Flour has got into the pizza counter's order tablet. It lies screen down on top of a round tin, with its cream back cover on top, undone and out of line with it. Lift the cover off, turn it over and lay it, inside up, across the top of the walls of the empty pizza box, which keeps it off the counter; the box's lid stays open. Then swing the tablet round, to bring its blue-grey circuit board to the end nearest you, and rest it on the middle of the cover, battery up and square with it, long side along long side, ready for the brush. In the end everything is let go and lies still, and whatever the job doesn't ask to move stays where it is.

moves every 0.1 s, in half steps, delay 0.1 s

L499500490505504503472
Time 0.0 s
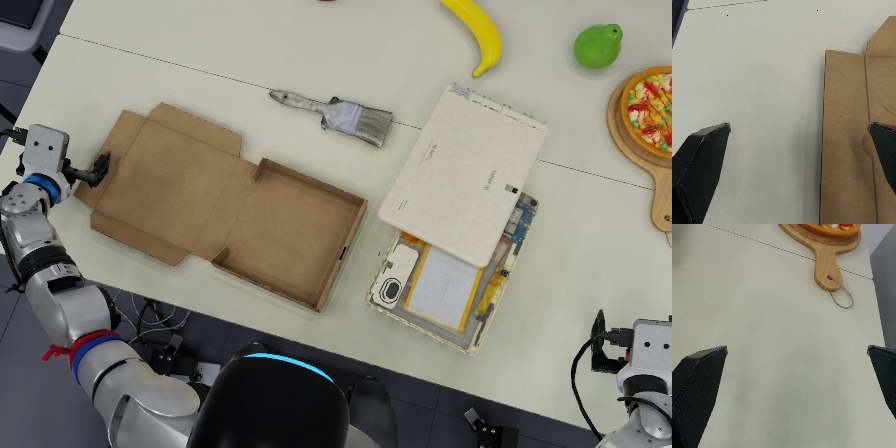C574 R601707280524549584596475487082e557689212 L400720347516556582596512473082e421684274

L499500480512508505472
L505486459529520509484
L512470445545528513500
L528440430559540511500
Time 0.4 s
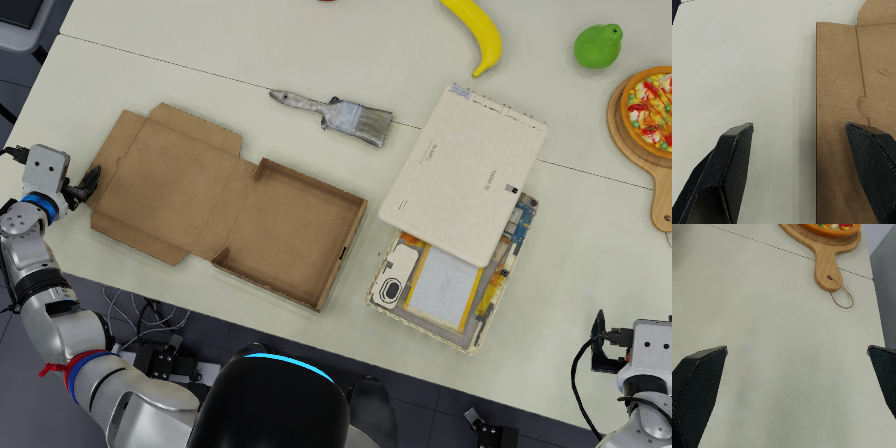C574 R601707280524549584596475487082e557689212 L400723340519553583592519467054e418689266

L543424422562546508500
L561402421558546501500
L574396422548544495500
L591390431535540484500
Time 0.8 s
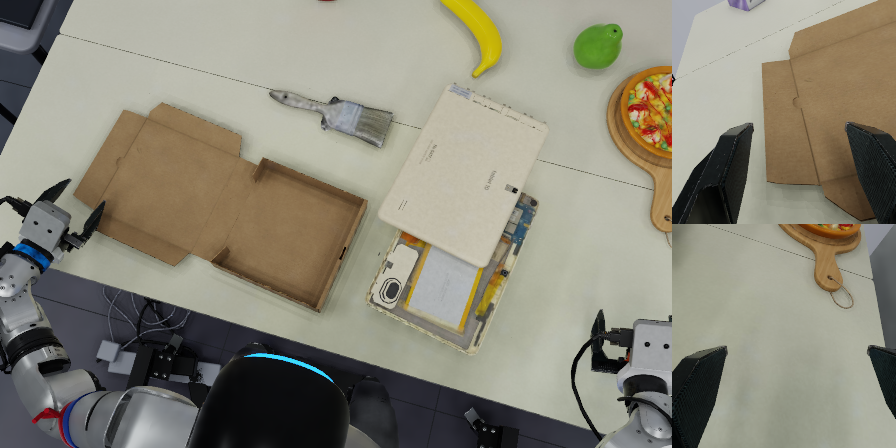C574 R601707280524549584596475487082e557689212 L408714325541529587580534451054e415694249

L600390439525536479500
L608394448511532472500
L613398450504530470500
L617404459494526464500
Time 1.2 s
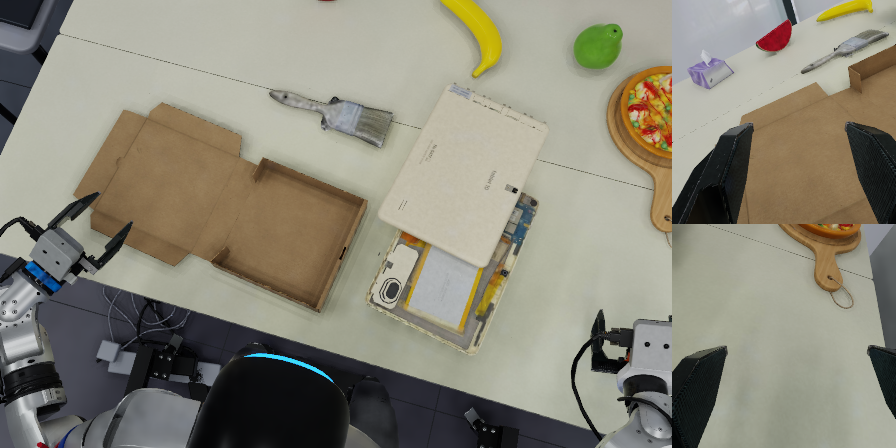C574 R601707280524549584596475487082e557689212 L426698314562513577571531437054e414693236

L620410463487524462500
L624420470474522459500
L627428473467520457500
L632442476458518453500
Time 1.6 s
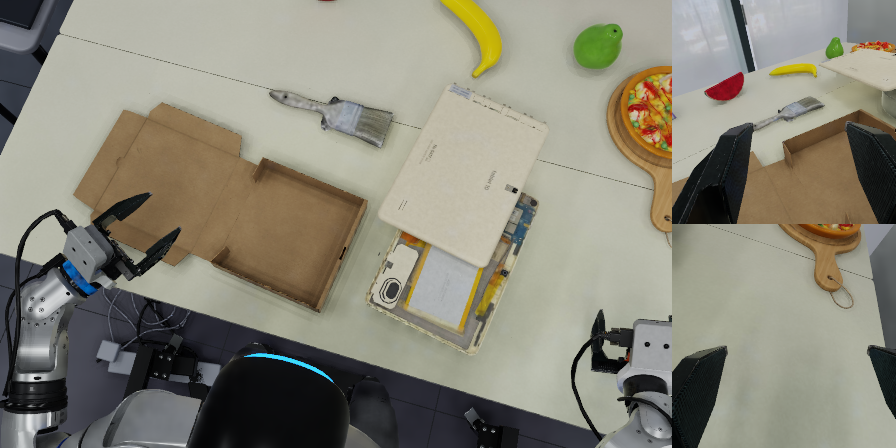C574 R601707280524549584596475487082e557689212 L449682308575503566565509425054e413689233

L633454480453516451500
L633474484443514449500
L628490490434512448500
L619514494427508447500
